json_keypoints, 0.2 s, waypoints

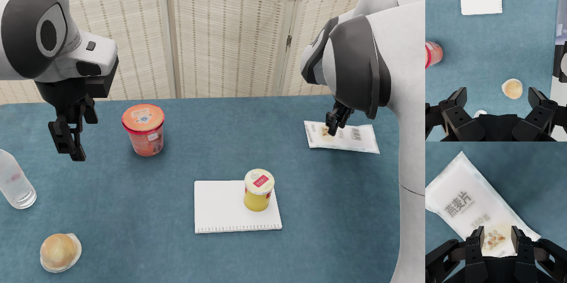R 637 -325 61, -1 -2 -100, -69 72 -1, 38. L 332 253 315, 0 -1 -100, -100 -3 0, 85. Camera -88 13 767, 68 2 -73, 3 -100 0
{"right": {"points": [638.2, -322.2, 181.2, 657.1, -345.9, 61.5, 616.5, -303.8, 61.0]}, "left": {"points": [331.9, 253.4, 435.1, 279.4, 251.3, 315.1, 384.3, 254.1, 315.0]}}

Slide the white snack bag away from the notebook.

{"right": {"points": [650.5, -338.3, 175.3, 669.8, -361.0, 55.4, 629.0, -318.8, 55.2]}}
